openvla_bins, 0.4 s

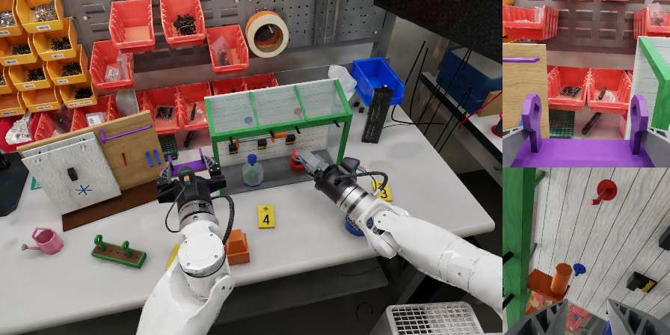R 120 -31 895, -67 -63 40, 23 33 91, 28. L -148 -7 809, -24 -61 75, 97 -23 12, 77. Camera 774, -3 -69 -73

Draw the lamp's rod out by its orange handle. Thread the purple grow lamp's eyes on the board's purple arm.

136 135 135 139 160 111 45 105 94 152 124 125 130 112
